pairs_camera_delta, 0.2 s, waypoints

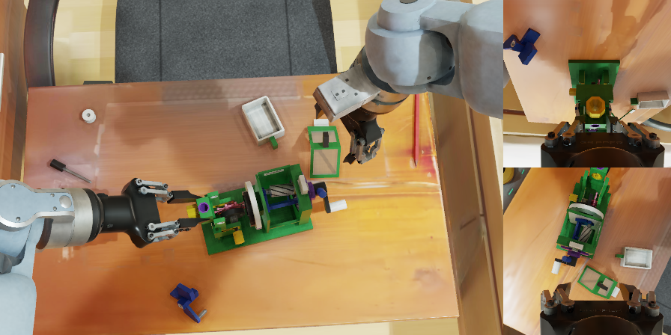R 115 -42 1005, -17 29 94, -50 -85 18, 72. L -73 62 1022, 77 0 64, -25 -92 30, 30. Camera 1099, 0 -31 -95

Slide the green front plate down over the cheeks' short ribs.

R: position x=+0 y=+0 z=+0 rotation rx=+0.0 ry=+0.0 rz=-0.1 grip=-1 | L: position x=+0 y=+1 z=+2 rotation rx=-0.1 ry=+0.1 rz=+0.0 grip=-11
